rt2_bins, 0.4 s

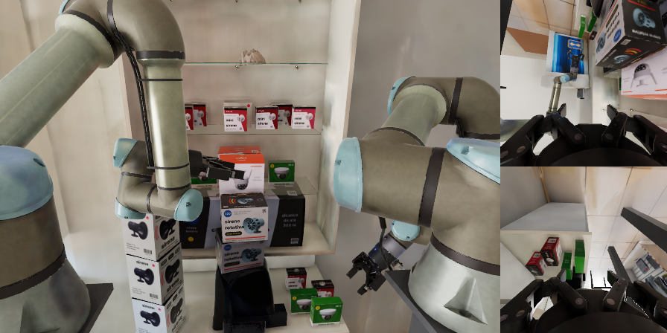R 514 -393 175, 0 63 -78, -100 0 0, 87. L 465 9 620, 25 -94 -24, 97 26 1, 87. Camera -329 33 856, 96 -7 -27, -7 -100 0

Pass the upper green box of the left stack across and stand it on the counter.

0 122 123 142 127 128 128 0 128 128 128 128 128 128 0
